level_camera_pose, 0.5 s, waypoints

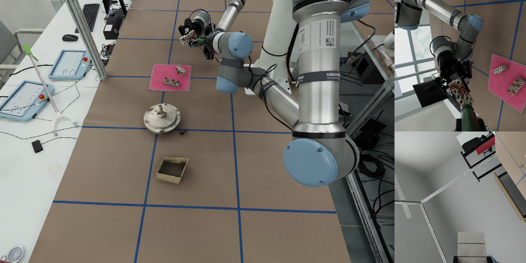R -44 672 1046, -24 -21 -95, 45 84 -31, 37. L 22 593 894, -37 48 80, -4 85 -53, 23. Camera 1002, 0 81 58, 100 0 0
R489668511476479405545584469037 L505648473463548580496585447023

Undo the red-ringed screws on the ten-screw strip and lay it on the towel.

R490667510476479405545584469000 L506648473463548580496585447000
